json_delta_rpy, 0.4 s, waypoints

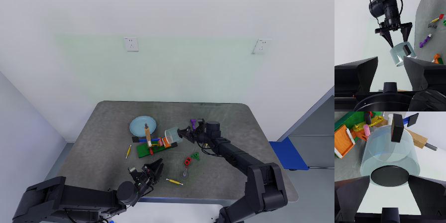R 387 -110 206, 42 85 -32, -23 45 86, 60. L 202 -4 230, 79 -61 7, 1 -11 -99, 44. Camera -75 -39 849, 70 1 -71, 2 -100 0

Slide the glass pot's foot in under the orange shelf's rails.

{"right": {"position": {"x": -39.4, "y": 8.2, "z": 21.5}, "rotation": {"roll": 15.0, "pitch": 1.3, "yaw": 0.7}, "grip": 0.21}, "left": {"position": {"x": 0.1, "y": 0.0, "z": -0.1}}}
